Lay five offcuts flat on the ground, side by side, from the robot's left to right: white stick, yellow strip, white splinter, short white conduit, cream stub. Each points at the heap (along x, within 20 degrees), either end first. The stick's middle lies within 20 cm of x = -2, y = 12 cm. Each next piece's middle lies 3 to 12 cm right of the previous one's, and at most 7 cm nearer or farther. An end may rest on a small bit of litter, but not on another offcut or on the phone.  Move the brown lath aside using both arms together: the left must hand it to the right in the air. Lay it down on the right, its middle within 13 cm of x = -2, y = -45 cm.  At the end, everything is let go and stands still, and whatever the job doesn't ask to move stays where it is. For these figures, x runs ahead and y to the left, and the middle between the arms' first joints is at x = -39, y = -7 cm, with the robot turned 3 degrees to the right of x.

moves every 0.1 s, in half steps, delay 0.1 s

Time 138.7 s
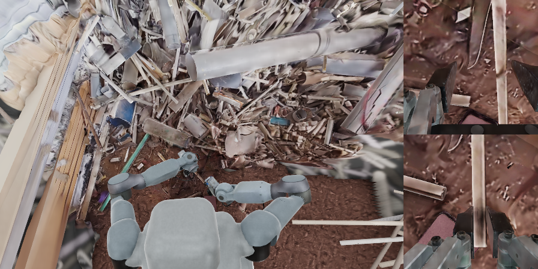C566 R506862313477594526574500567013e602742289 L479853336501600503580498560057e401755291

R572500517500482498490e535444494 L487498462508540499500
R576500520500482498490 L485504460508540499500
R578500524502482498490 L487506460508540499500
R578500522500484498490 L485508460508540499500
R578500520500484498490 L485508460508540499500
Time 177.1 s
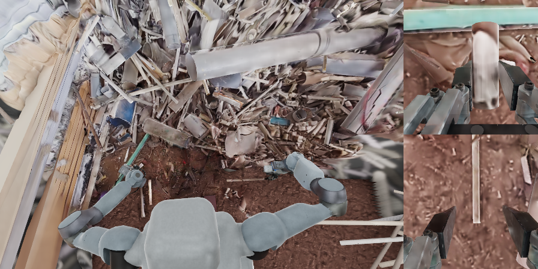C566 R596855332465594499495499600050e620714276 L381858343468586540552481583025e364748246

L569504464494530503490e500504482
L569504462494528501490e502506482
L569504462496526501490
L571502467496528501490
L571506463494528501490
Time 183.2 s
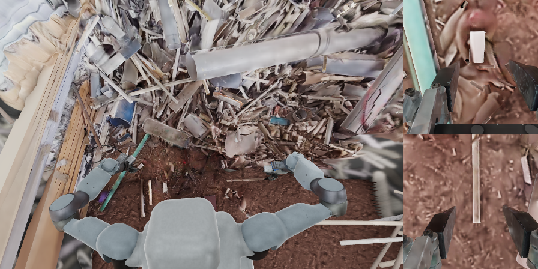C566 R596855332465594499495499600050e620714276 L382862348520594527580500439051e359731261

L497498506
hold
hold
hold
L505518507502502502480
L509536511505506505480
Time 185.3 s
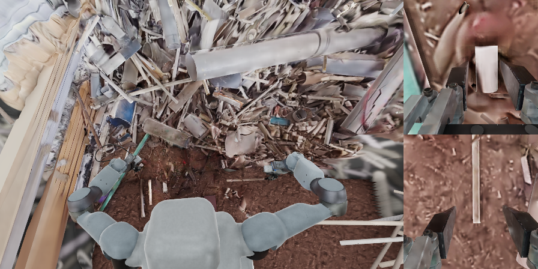C566 R596855332465594499495499600050e620714276 L385877354516594529575507434033e368741270

L499502496
L499502496
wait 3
L500500498502502500467
L500500500502502500467
L500500500500500500478
L502500502500500500480
L502500502500500500480
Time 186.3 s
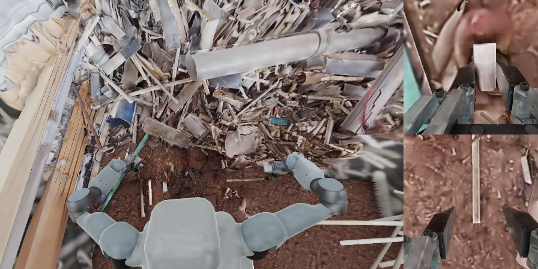C566 R596855332465594499495499600050e620714276 L384877354516594529575508434020e368741269

L502500502500500500480
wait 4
L513480512
L526460521
L541444527502494498490
L547440526502486498490
L559446509500482498490
L568450501500480496490
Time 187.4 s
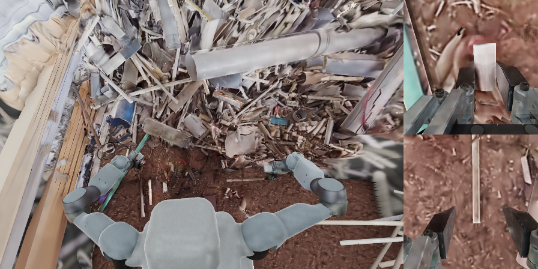C566 R596855332465594499495499600050e620714276 L390869356514595529578508438020e366738269

L571464483499480496490
L570476471499482496490
L569484462499482496490
L566490456499480496490
L562494453498480498490e497504490
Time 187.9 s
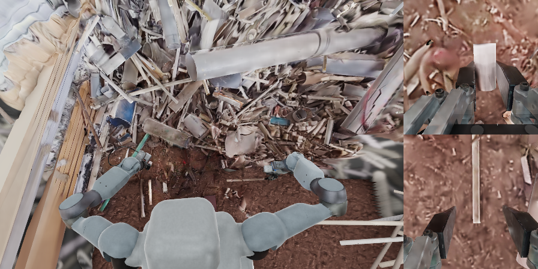C566 R596855332465594499495499600050e620714276 L406861351509595530590506456020e364739263

L563496451498480498490e499500496
L560496453498482498490
L560498453499482496490
L563500451499480496490
L565496452498480498490e508514501
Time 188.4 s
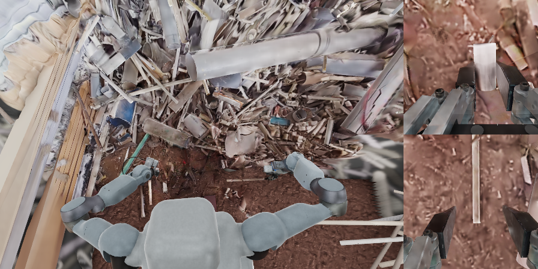C566 R596855332465594499495499600050e620714276 L419861340504595530597504474020e365743260

L565496452499480496490e511512507
L562496453498480498490
L558504453498480498490
L565510450497480496490
L556520455496480498490
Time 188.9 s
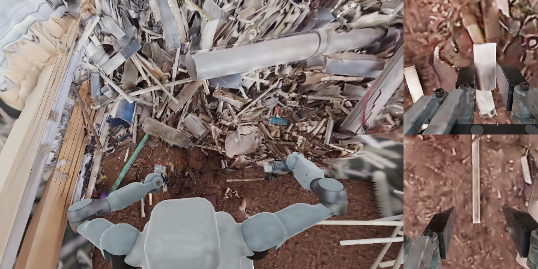C566 R596855332465594499495499600050e620714276 L434862328500596529600502493020e368748260

L554528458498480498490
L540540467498480498490
L521544476498482498490
L510540487498484500490
L501524492498492500490
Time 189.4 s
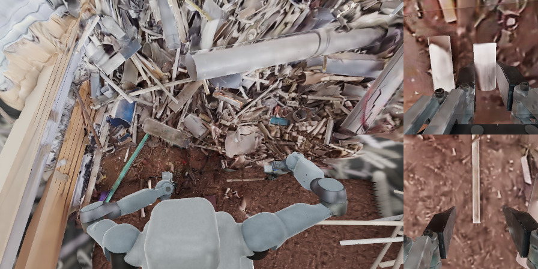C566 R596855332465594499495499600050e620714276 L444870320497596527600500510020e376758258

L500520498
L496522501500496500490
L496522500
L500518498
L496516500
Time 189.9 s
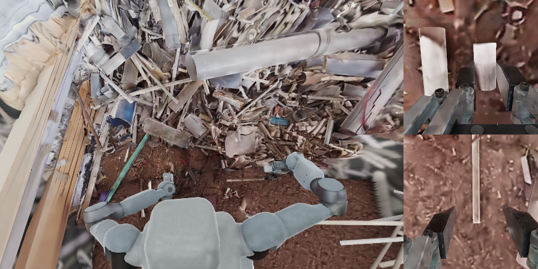C566 R596855332465594499495499600050e620714276 L445875320497596526599500513020e378760258

L498516500500498500490
L498518500
L500516500
L498510500
L498504500
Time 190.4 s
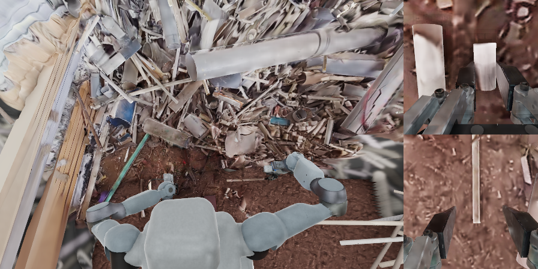C566 R596855332465594499495499600050e620714276 L445879320497596526599500514020e380762258

hold
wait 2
L500498500500498500525
L500496500500498500525
L500472498500498500522
L500448496500500500507
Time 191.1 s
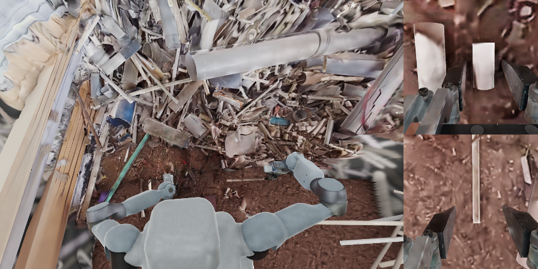C566 R596855332465594499495499600050e620714276 L444878319496597526599500514040e379761258

L492432503504502499500
L485426510506506499500
L465438520506506501500
L454450528506506499500
L439468535506506501500e465466477
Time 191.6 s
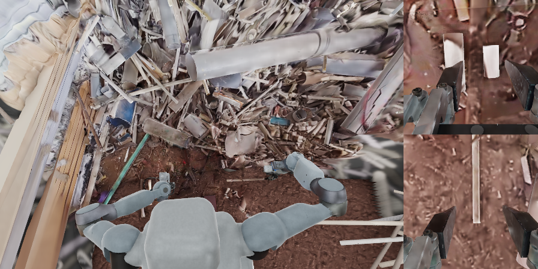C566 R596855332465594499495499600050e620714276 L439865320497596529599500511044e372754256

L433478536508506501500e469468478
L433490534506504501500
L426498531504504502500
L427496539506504501500
L425496539508504501500
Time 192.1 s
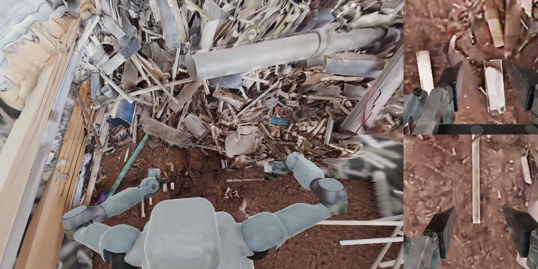C566 R596855332465594499495499600050e620714276 L424862328499594533600499505044e364746252

L425496537508504503500
L425498537506504503500
L425498537506504503500
L423498537506504503500
L425498535506504503500
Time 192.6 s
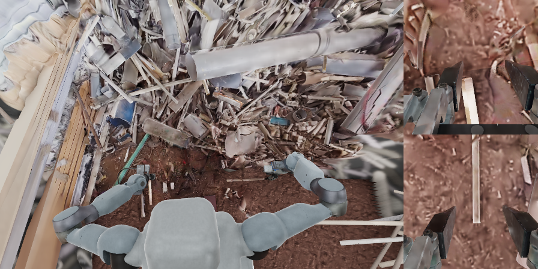C566 R596855332465594499495499600050e620714276 L409862335500592538600499501044e360740250

L423498535506504503500
L423498535506506503500
L421498534506504503500
L421498534506504503500
L423498537506504503500
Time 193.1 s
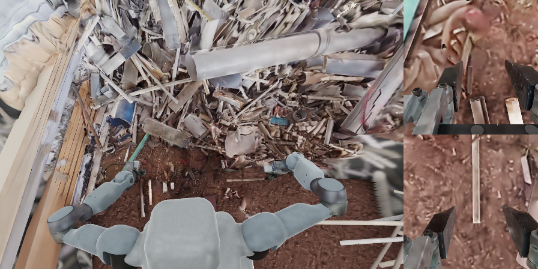C566 R596855332465594499495499600050e620714276 L391862344502590543600500495044e358736250

L421496536506504503500
L421496536506504503500e500500500
L419496536506504503500e502504500
L421498534506502501500
L430500531506502501500
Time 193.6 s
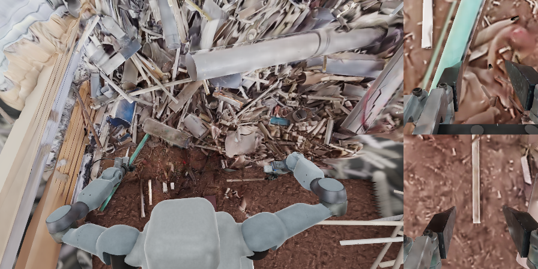C566 R596855332465594499495499600050e620714276 L374862352504588547599501489044e358735251

L438498530506502503500
L451496524
L472498515
L476496515502502500500
L480498516
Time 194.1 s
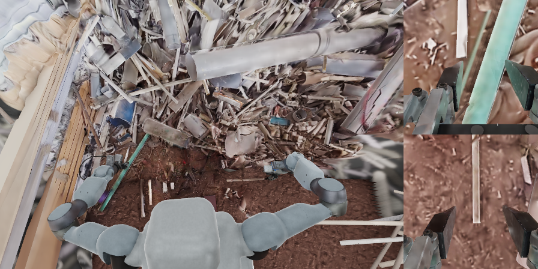C566 R596855332465594499495499600050e620714276 L363862357504587549599502487044e359735253

L472496515504500502500
L478496513
L485498510
L487496510502502500500
L484496512
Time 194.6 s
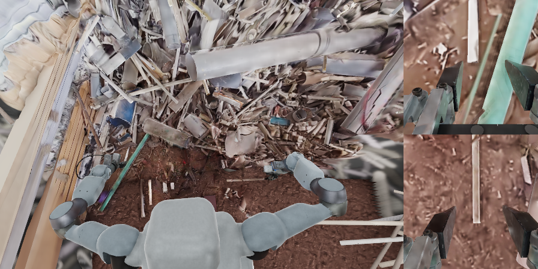C566 R596855332465594499495499600050e620714276 L358862359505586550599503486044e359736254

L483496510
L489496509
L493496507
L499496506
L501496506
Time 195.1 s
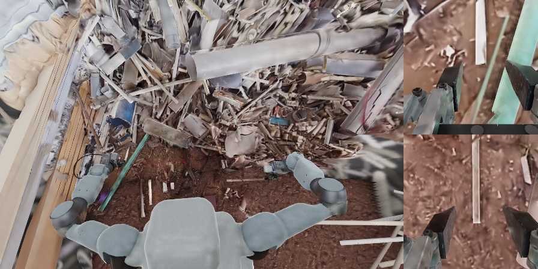C566 R596855332465594499495499600050e620714276 L356862360505586551599503486044e360736255

L500496504
L500496504
L500498504
hold
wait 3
L501518510500500500486
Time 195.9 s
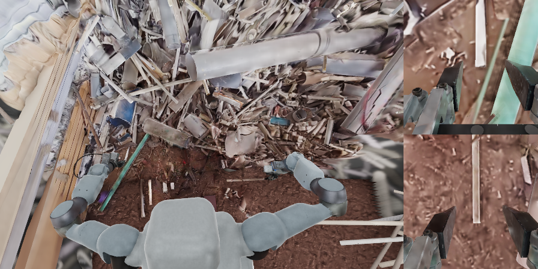C566 R596855332465594499495499600050e620714276 L356862361505586551599503486044e360737256

L501534520500502500486
L503542523500502500490
L494536519
L492530515
L495518509
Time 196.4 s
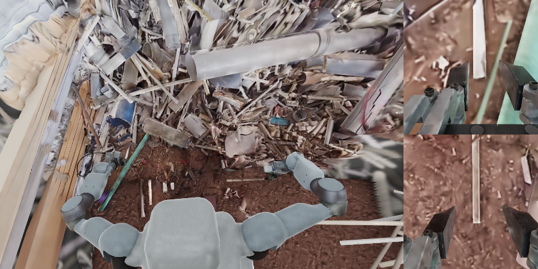C566 R596855332465594499495499600050e620714276 L357869365506586551599503484031e365742261

L495514507
L495514507
L499516508
L499514506
L497512506
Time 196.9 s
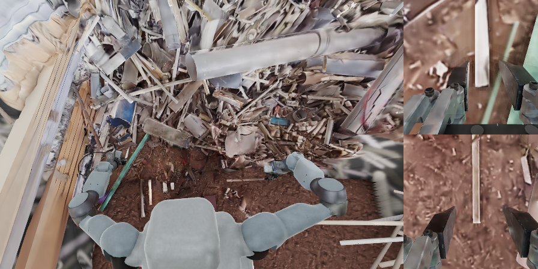C566 R596855332465594499495499600050e620714276 L357873367505586551599503485031e369746265

L497512508
L497510506
L498506502
hold
hold
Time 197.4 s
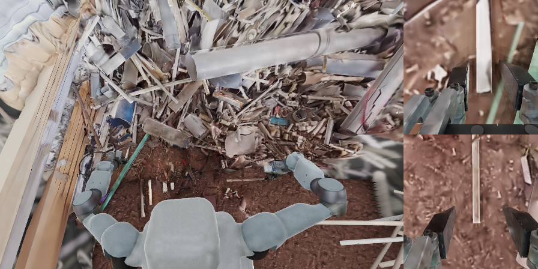C566 R596855332465594499495499600050e620714276 L357875369505586551599503485031e372748268

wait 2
L500504500500500500494
L500506500500500500494
L500506498500500500489
L500502496500500500489
L500502496500500500489
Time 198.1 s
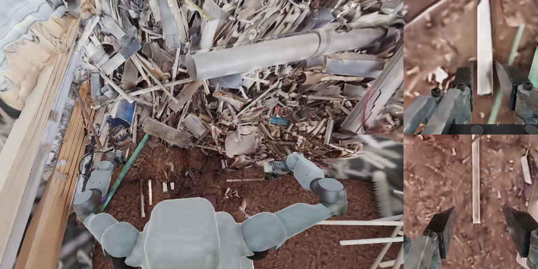C566 R596855332465594499495499600050e620714276 L357875369505585552599503485022e372748268

L501502494498500500489
L501502494498500500491
L500502496498500500492
L500502496500500500495
L499502496500500500495
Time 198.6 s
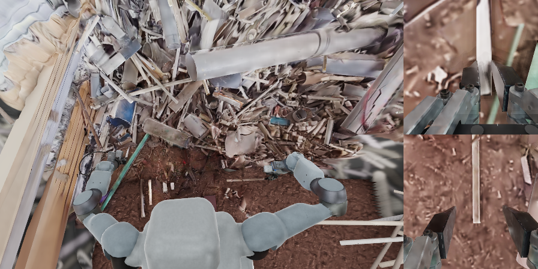C566 R596855332465594499495499600050e620714276 L357875369505586551599503485015e372748268

L500502496500500500504
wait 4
L505478493
L510456485
L520438484500498498500
L536436484
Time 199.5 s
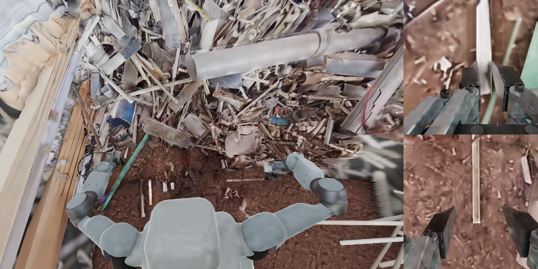C566 R596855332465594499495499600050e620714276 L356871366504586551599504486015e367744263

L549442478500498496500
L550448470500496498500
L559460463498496498500
L561468461
L564478460500498496500
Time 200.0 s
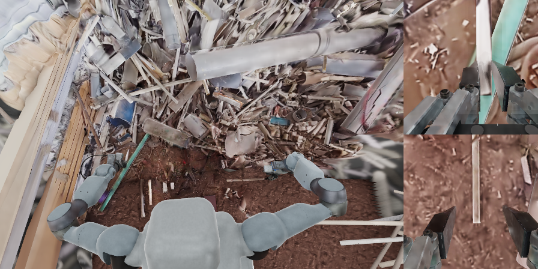C566 R596855332465594499495499600050e620714276 L365859357502587549599503491015e358735252

L560486457500496498500e491492463
L562494455498496498500e494498467
L562498455499494496500
L556498455498494498500
L558500455498496498500
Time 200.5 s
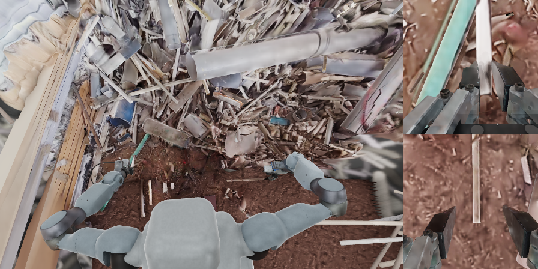C566 R596855332465594499495499600050e620714276 L378857345500588548600502496015e356733244

L560498457500496498500
L558500457500494498500
L558500453
L558502453498496498500
L556502453496494498500
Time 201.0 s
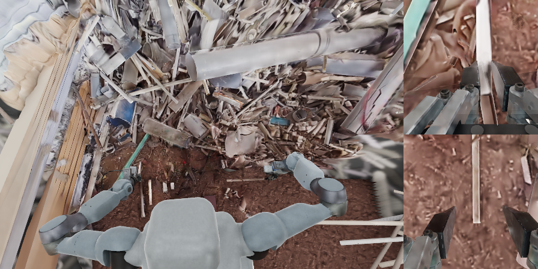C566 R596855332465594499495499600050e620714276 L391858334498588547600502500015e355733240

L558502455498494498500
L560502453498496498500e506516481
L561504451499496496500e506518481
L558502455500494496500
L556502457498494498500
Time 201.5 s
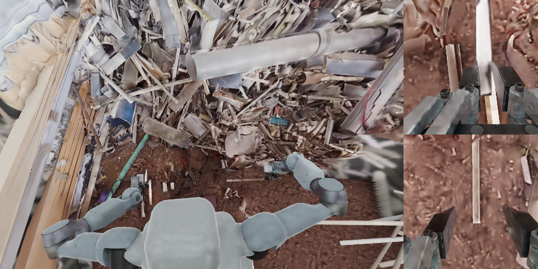C566 R596855332465594499495499600050e620714276 L403859321496589545600501506015e356736237

L558510453498496498500
L558514455498496498500
L552528456498494498500
L549534464498494498500
L534544472
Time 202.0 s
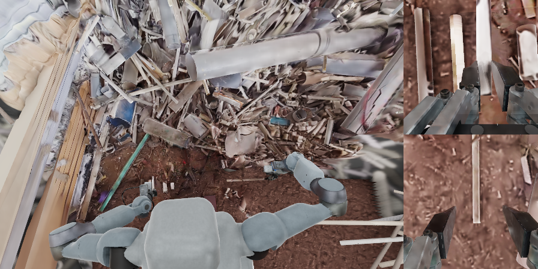C566 R596855332465594499495499600050e620714276 L416863310495590544599500511015e359742235

L518546482498496500500
L507542491e521534491
L502524496e515522490
L498518502500496500500
L497520506
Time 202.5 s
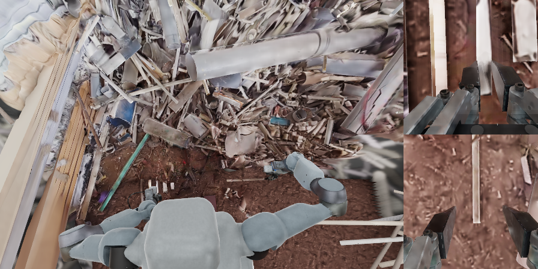C566 R596855332465594499495499600050e620714276 L420872306494591542599500513015e364749234

L501520506
L498518504
L500516504
L500516504
L500514504
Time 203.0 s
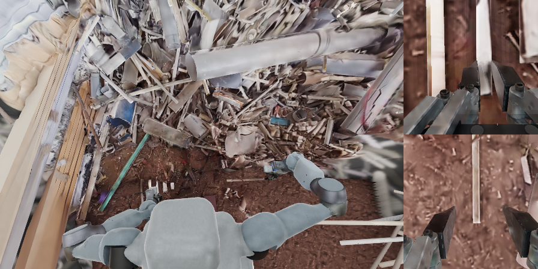C566 R596855332465594499495499600050e620714276 L420877306494591542599500514015e366752234

L500512504
L500508504
L501502504
L500500504
L501500504
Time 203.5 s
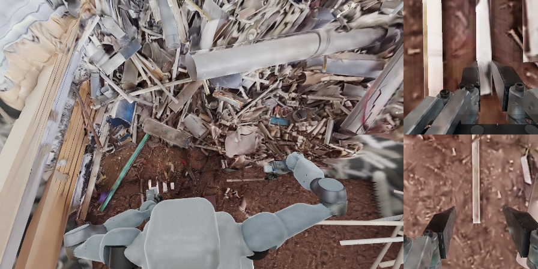C566 R596855332465594499495499600050e620714276 L420879306494591542599500514015e367753234

L501500504
L501500504
L500498504
L500498504
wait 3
L500498502500500500528
L500496502500500500528
L500476498500500500521
L501456494500500500506
L503442490
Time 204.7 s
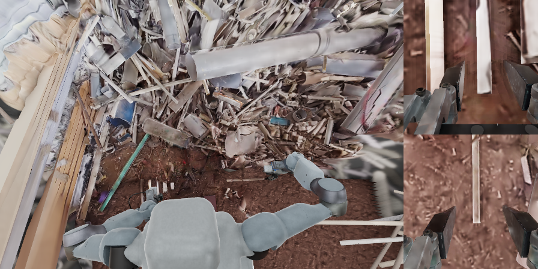C566 R596855332465594499495499600050e620714276 L420876306493590542599500514041e366751234

L508438487
L508436485
L508434485
L506434485
L508436485e482468482
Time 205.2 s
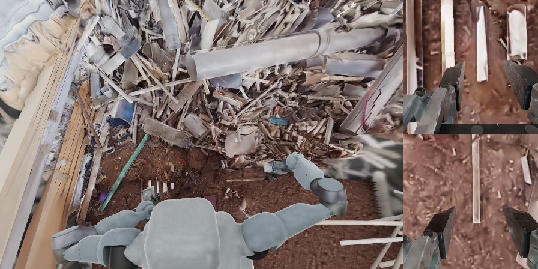C566 R596855332465594499495499600050e620714276 L420860304493590543599500514041e360743232

L508436485e484470480
L508436483
L506434485
L508434485
L507460491
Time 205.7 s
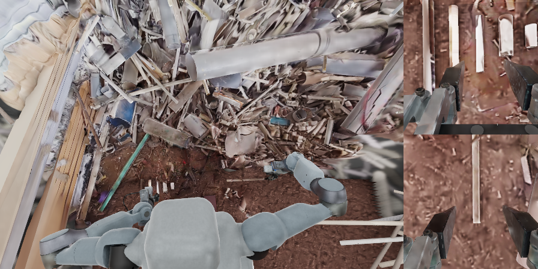C566 R596855332465594499495499600050e620714276 L420846301493590542599500515041e356735229

L507486495
L501500494
L501502494
L500502496
hold
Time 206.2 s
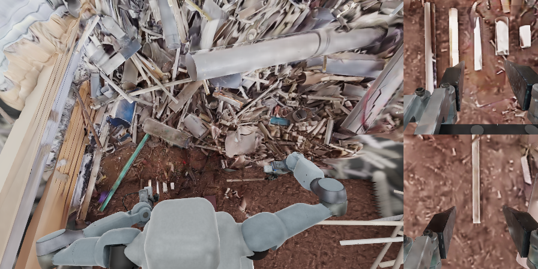C566 R596855332465594499495499600050e620714276 L421841300494590543599500514041e355732229

hold
hold
hold
hold
hold
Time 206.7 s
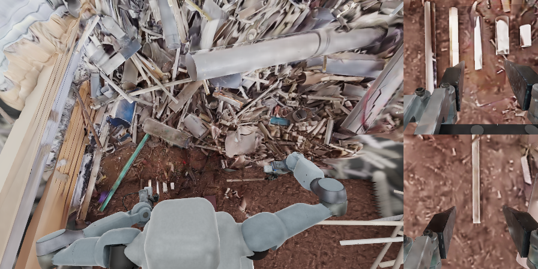C566 R596855332465594499495499600050e620714276 L421841300494590542599500514041e355732229

hold
hold
hold
hold
hold
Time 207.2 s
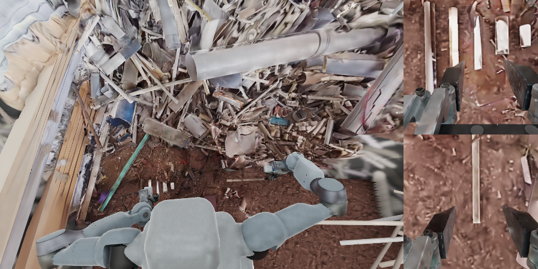C566 R596855332465594499495499600050e620714276 L421841300494590542599500514041e355732229

hold
hold
hold
hold
hold
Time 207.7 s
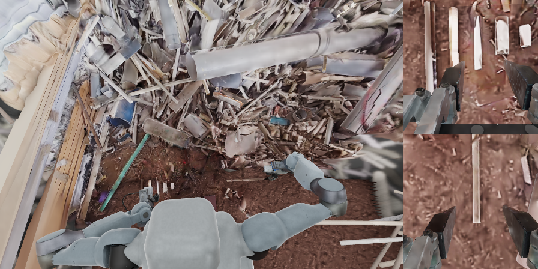C566 R596855332465594499495499600050e620714276 L421841300494590542599500514041e355732229

done
